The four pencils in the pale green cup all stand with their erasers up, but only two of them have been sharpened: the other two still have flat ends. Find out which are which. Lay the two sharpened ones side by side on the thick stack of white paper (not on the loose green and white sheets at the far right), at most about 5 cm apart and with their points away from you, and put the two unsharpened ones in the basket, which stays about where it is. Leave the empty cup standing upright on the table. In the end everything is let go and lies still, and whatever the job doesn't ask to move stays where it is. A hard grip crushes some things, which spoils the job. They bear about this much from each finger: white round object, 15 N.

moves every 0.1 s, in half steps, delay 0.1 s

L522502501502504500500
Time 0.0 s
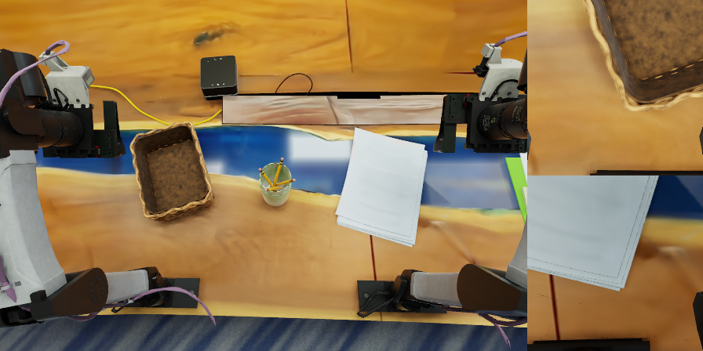C567 R594639322502590544600499497087 L416635323499587549600503498087

L544502502504506498500
L570502501508510498500
L582494498512508497500
L582490494514506497500
L580490494514504495500
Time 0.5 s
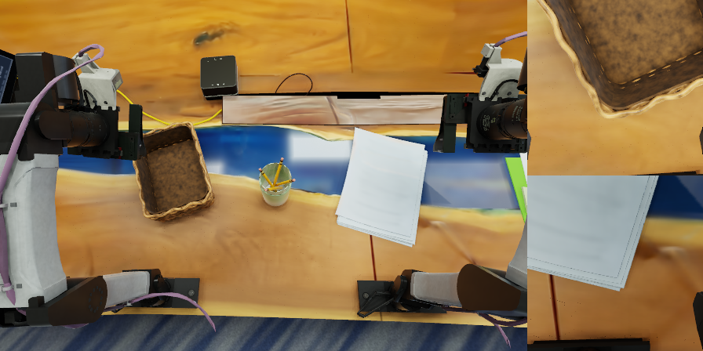C567 R594639322502590544600499497087 L429638324504587550599502487087

L580494494514504495500
L582496494514504495500
L558492493512500495500
L556492493512500495500
L564492495514500495500
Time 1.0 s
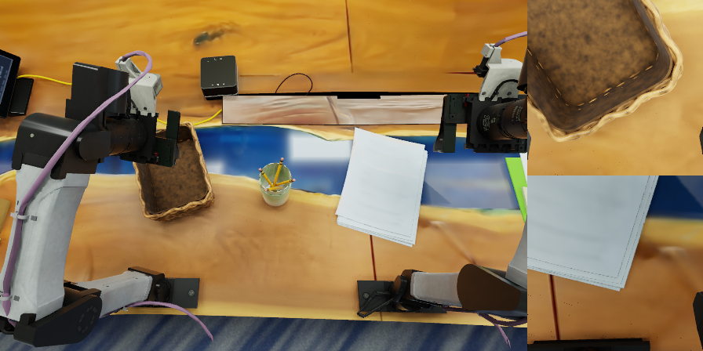C567 R594639322502590544600499497087 L445639324510584554598502480087

L580494494514504493500
L556494493510500494500
L554494493510500494500
L564494495514502495500
L580498494514506493500
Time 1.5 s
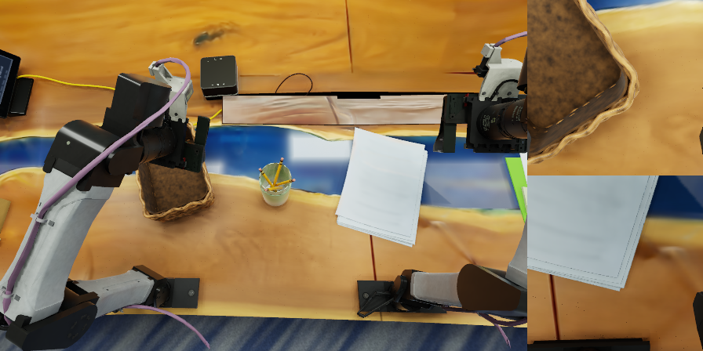C567 R594639322502590544600499497087 L461641323516580558596501472087

L554498495510500494500
L554500495510500494500
L564504497510502494500
L580508494510504494500
L558508497506500496500
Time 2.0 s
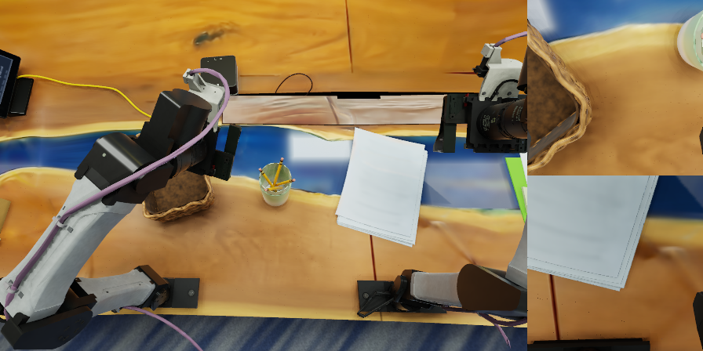C567 R594639322502590544600499497087 L475641321523575562594501465087

L558510499508500496500
L566508499510502496500
L576508494510504496500
L560510495508502498500
L548508498508500496500
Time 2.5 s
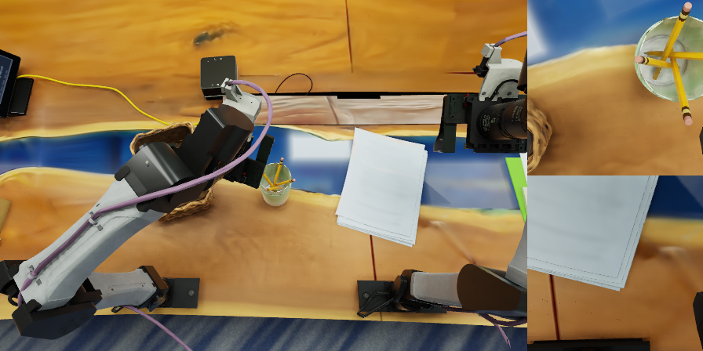C567 R594639322502590544600499497087 L490644320528572564591501459087

L540504498508500496500
L536504498506500496500
L532504498
L528504499504498498500
L526502499
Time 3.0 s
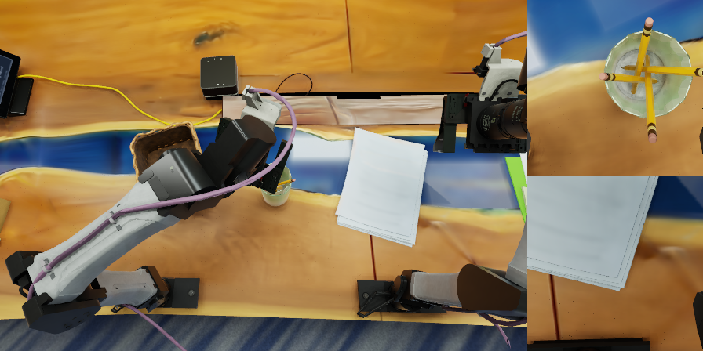C567 R594639322502590544600499497087 L496646319530570565590502457087

L524496499504498496500
L522496499504500496500
L524494501506500494500
L522494501506500494500
L514496499
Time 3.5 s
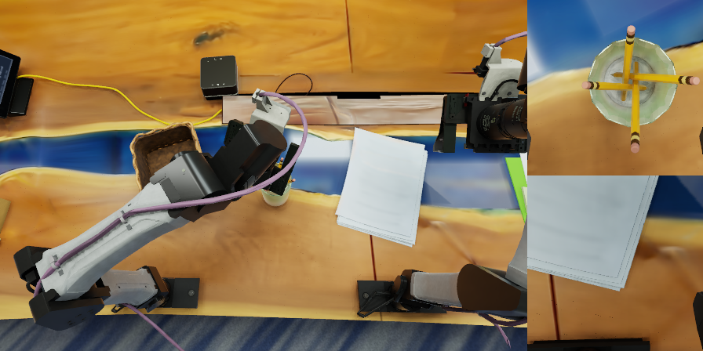C567 R594639322502590544600499497087 L500645319532567567590502456087

L508500498
L508500500
L506500500
L508500500
L506500500
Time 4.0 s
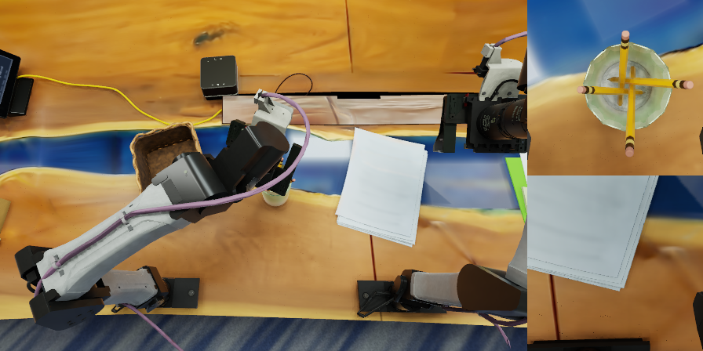C567 R594639322502590544600499497087 L501645319532567567590502456087

hold
hold
hold
hold
L506518508506502496473
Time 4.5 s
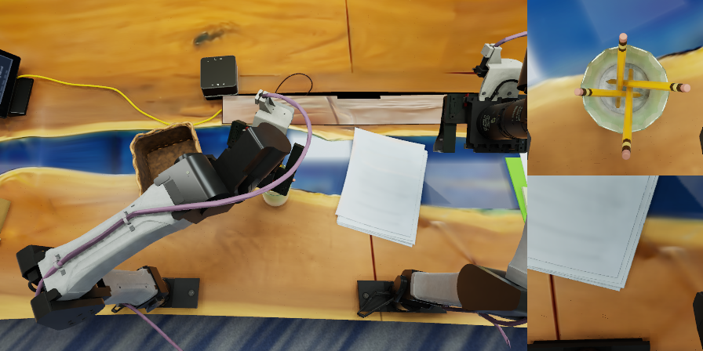C567 R594639322502590544600499497087 L501645319531567568590502456087

L509534514512504495473
L503556518516508495460
L499548518522510491474
L493536516522510493485
L486516509516508499500
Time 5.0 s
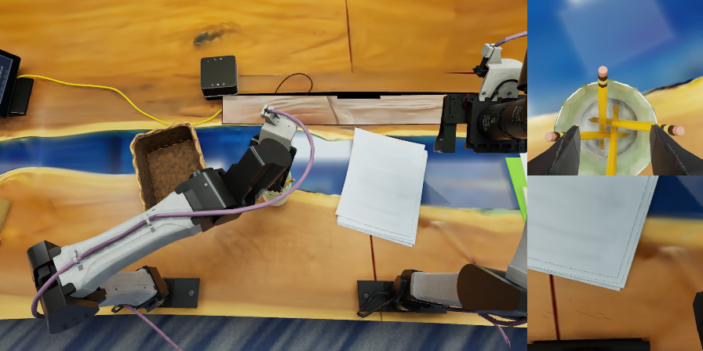C567 R594639322502590544600499497087 L507658323539556573589498454035

L488510509514508501500
L491504514516508497500
L491504514514506495500
L487506511512506499500
L487500511510506498500
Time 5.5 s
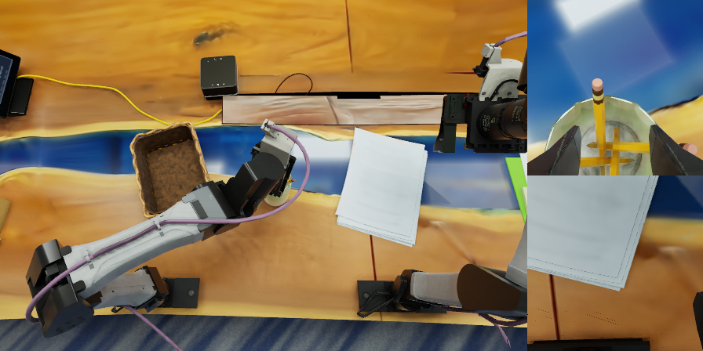C567 R594639322502590544600499497087 L508665325543549576587500451035

L487496511510506498500
L489494511510506496500
L492494510510506496500
L492494508508506496500
L492490506506504498500
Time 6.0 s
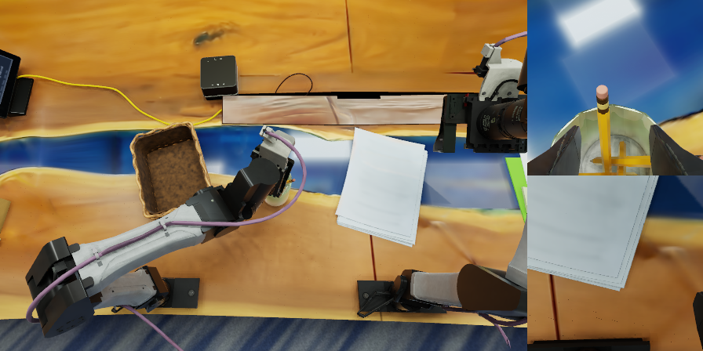C567 R594639322502590544600499497087 L508668326545544578586501450035

L490486506
L492482506
L494482506
L494482506
L494482506
L494482504
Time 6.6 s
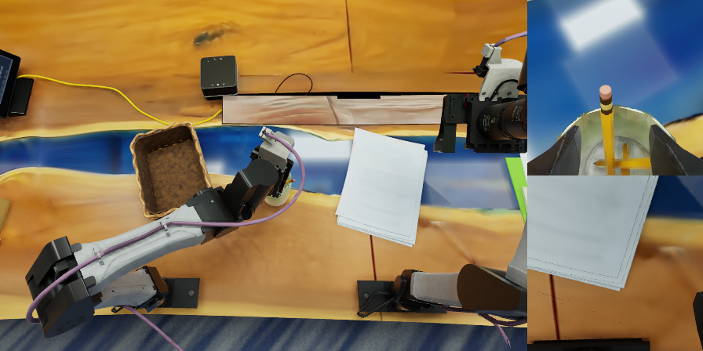C567 R594639322502590544600499497087 L507668327544544578586502450035

L496484500
L498492500
hold
hold
hold
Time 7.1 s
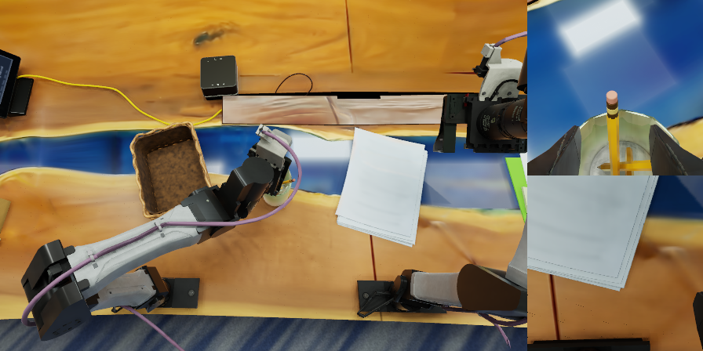C567 R594639322502590544600499497087 L507666327546543578586502448035

hold
L505514512
L511528525
L515542531
L515560529496502506500
L513556521496502506495
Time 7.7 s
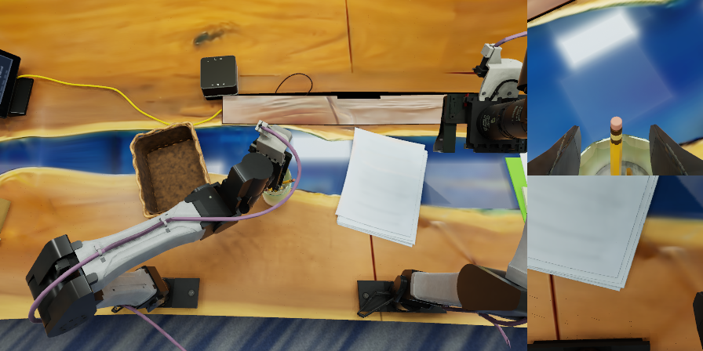C567 R594639322502590544600499497087 L508668332547539579586500449035

L511548517496502506495
L510536508496502506493
L506530504496502506500
L506524502496500506491
L504522502498500504494
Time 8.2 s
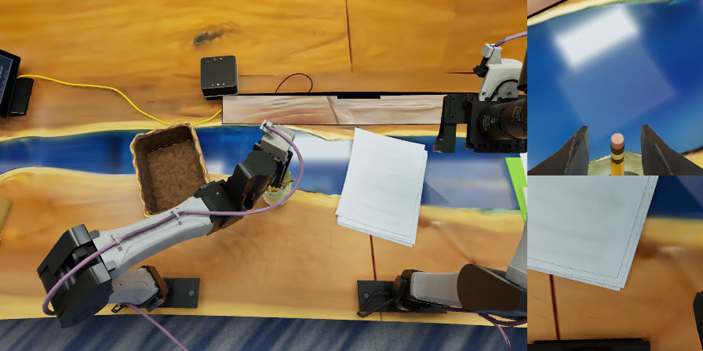C567 R594639322502590544600499497087 L509671333547540579586500448023

L504522504498500504491
L504522502496500504493
L502522502496500506482
L502512500498500502485
L502504500500500502494
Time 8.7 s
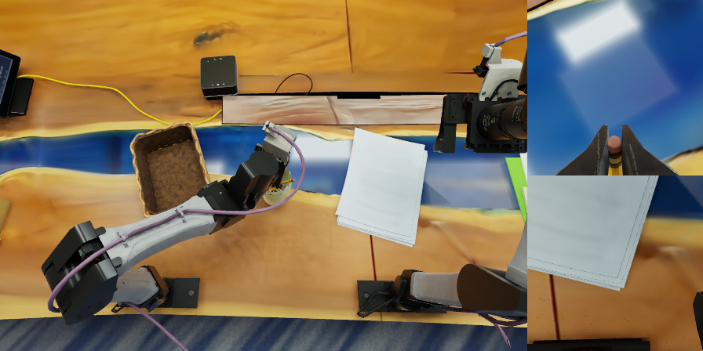C567 R594639322502590544600499497087 L510673334547541578586501448006

L500504500500500502494
L500504500500500502494
L502490504
L504478506
L507454512
L511430519
L517394525504500494494
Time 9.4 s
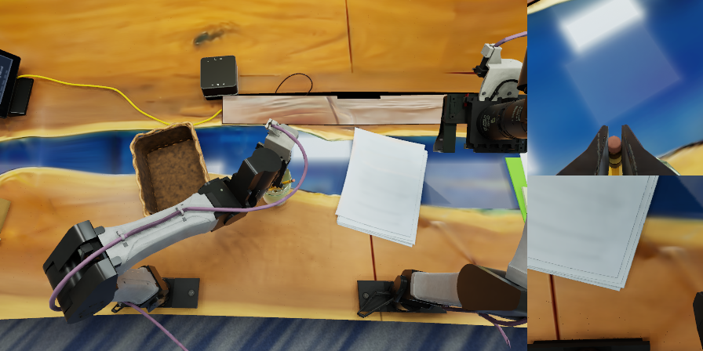C567 R594639322502590544600499497087 L510672334545546577586503448006

L523372529506500490495
L514358543501492486495
L502358550493484482495
L487362555485476477495
L483366551481472473495
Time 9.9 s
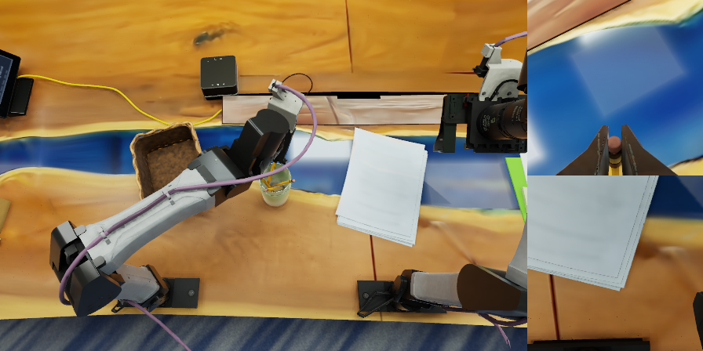C567 R594639322502590544600499497087 L509650342539551577589501454006

L486382541483474471495
L490398532485476471495
L497432516491484476495
L506456508499490480495
L506474500501496486495
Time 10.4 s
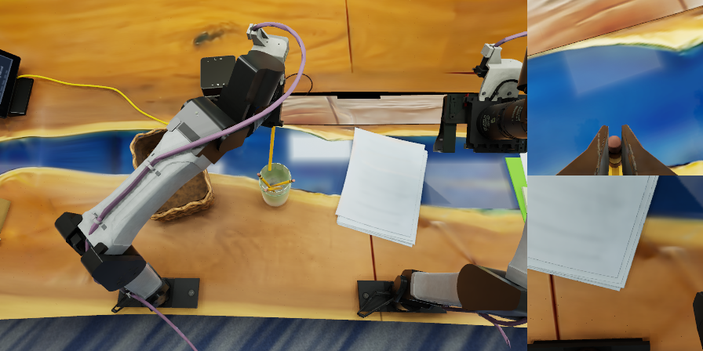C567 R594639322502590544600499497087 L506636349533556576594489467006

L504478498500498490495
L504478498502498490495
L504476500502498490495
L502478500502498492495
L502478500502498494495
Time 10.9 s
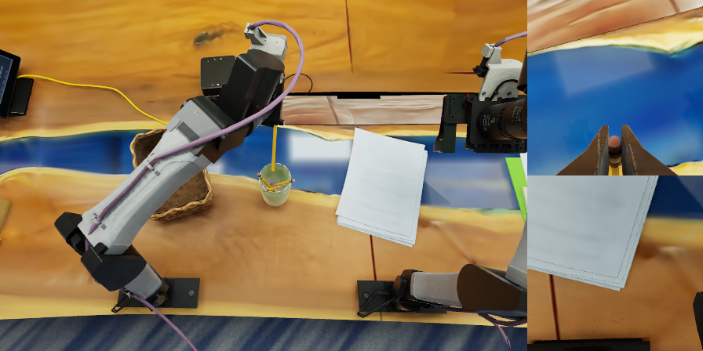C567 R594639322502590544600499497087 L506634349535555576594486468006

L500488500
L498496500
hold
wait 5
L478508499494498502494
L458514500490496504495
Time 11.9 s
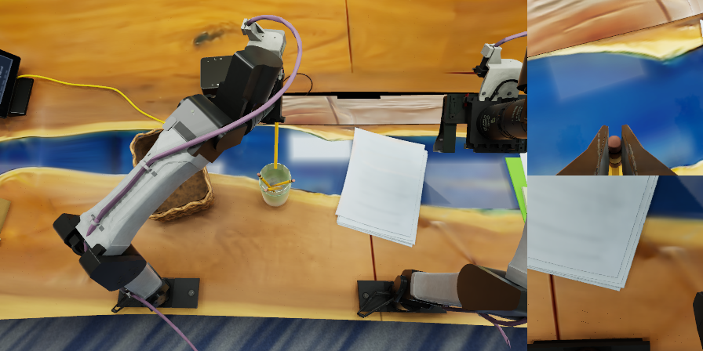C567 R594639322502590544600499497087 L506634348534555576594485469006

L438520503484494503494
L426522500482494503494
L430518495484496501495
L430520495484498501495
L430522495484498503495
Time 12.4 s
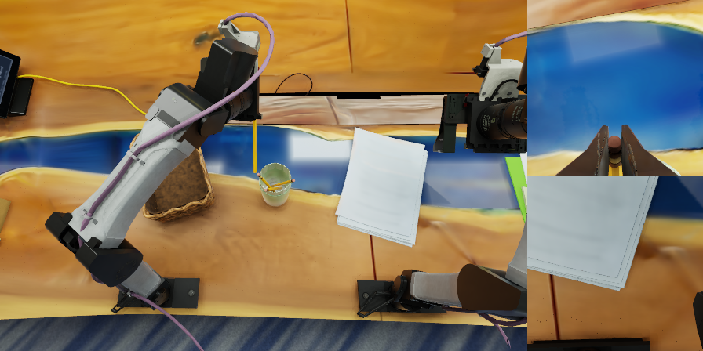C567 R594639322502590544600499497087 L491640351527566570596485478006

L426528496484498505495
L450520494490502504494
L450522494490502504495
L444526495490502506495
L428534500486500507495
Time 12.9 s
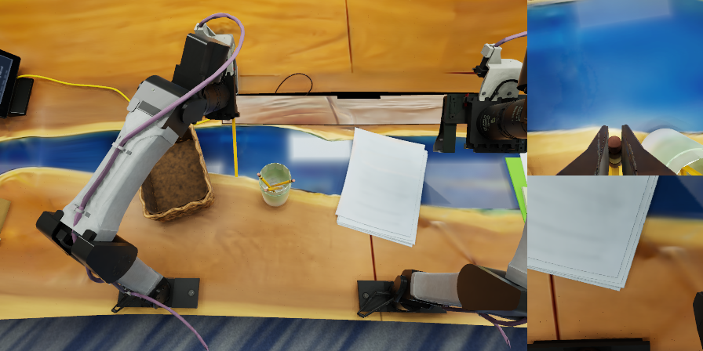C567 R594639322502590544600499497087 L478646354521574564598485484006

L450524498490502506494
L454528498490504506494
L450540498488504505495
L434554501484500507495
L452542500488502507495
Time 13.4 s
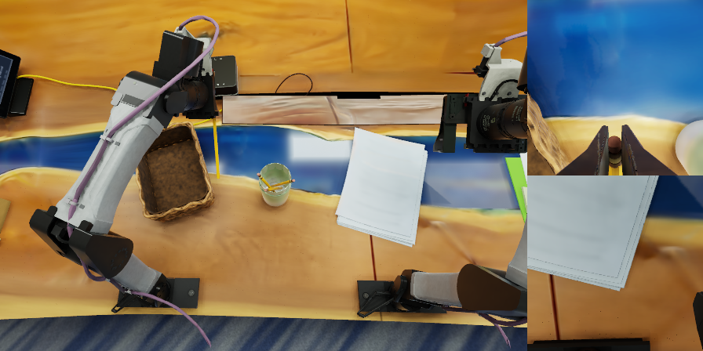C567 R594639322502590544600499497087 L465653356516579558599487490006

L456546500488502507494
L454558502486502507495
L438572505480500509495
L456558504484502507495
L460562500484504507495
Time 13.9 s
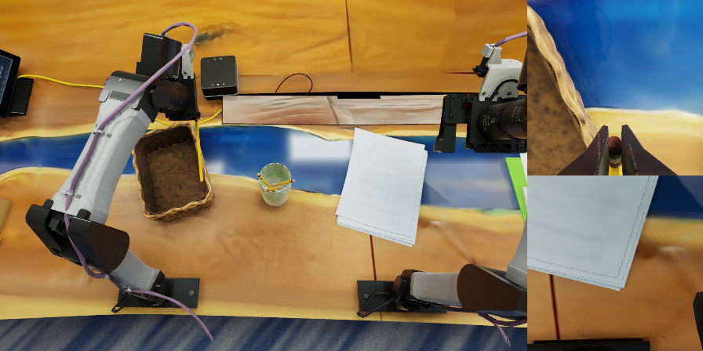C567 R594639322502590544600499497087 L454660358511584553599490495006

L456568496482502507495
L444580499480500507495
L458566500484500505495
L462568496484502505495
L462570494484502505495
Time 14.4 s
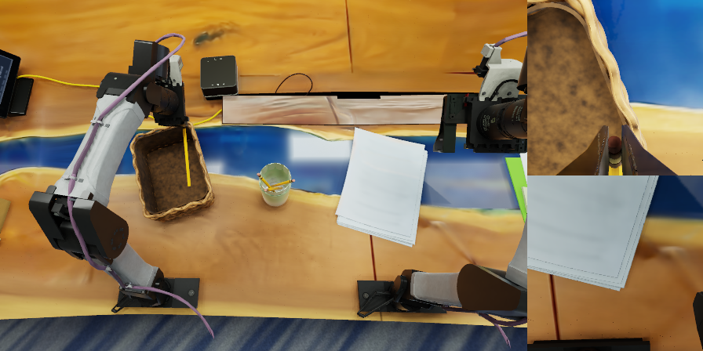C567 R594639322502590544600499497087 L445669358507589545600492499006

L450582494482498507495
L462570492484500505495
L465570486482500505495
L465574484482500505495
L457588482480496505495
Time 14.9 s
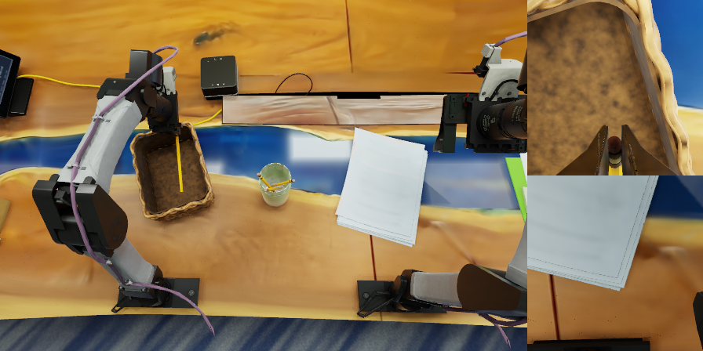C567 R594639322502590544600499497087 L436680357503593538600495504006

L467574482482498505495
L473570479482498505495
L477564481486498505495
L475566481484498505495
L477564479484498505495
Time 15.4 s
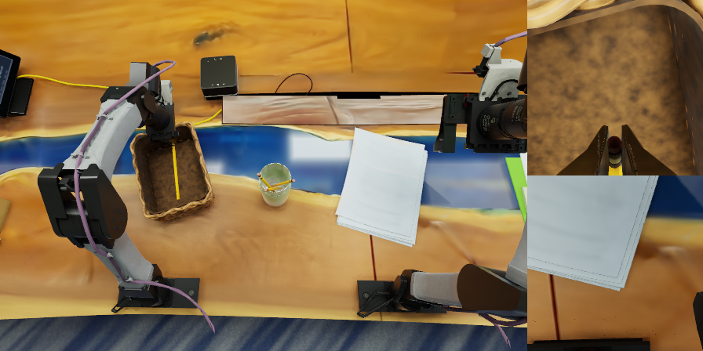C567 R594639322502590544600499497087 L431692355501596529600496509006

L481556481486498505495
L485548483488500505495
L485542485490500506495
L487540485490500506495
L487538485490500506495
